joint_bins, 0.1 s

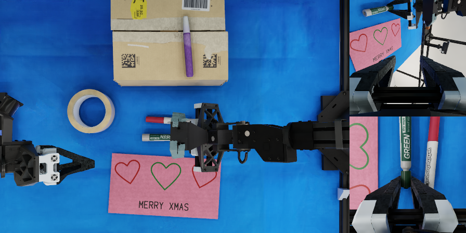R joints 1 11 35 1 16 2, -16 -53 17, -4 45 -89, 100 -1 -5, 13. L joints -23 -35 61 -104 -21 4, -54 154 205, 2 -87 -49, -1 -49 87, 39. Camera 10 -4 851, 3 -2 -100, 0 -100 2

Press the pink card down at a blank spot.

128 129 128 128 128 128 0 128 128 128 128 128 128 184
